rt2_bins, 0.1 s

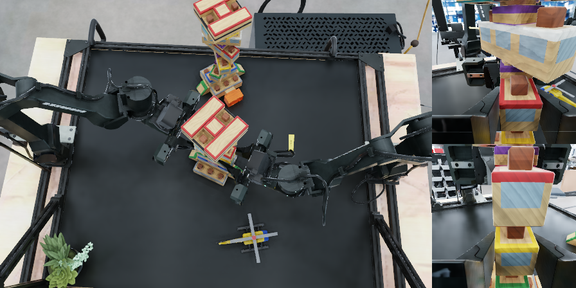R -15 -21 144, 38 91 -14, 92 -39 0, 31. L 5 27 193, -38 -91 -14, -92 39 0, 31. Camera -223 -13 959, 28 2 -96, 5 -100 0

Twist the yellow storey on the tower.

0 128 128 128 128 128 128 255 127 128 128 128 128 138 255
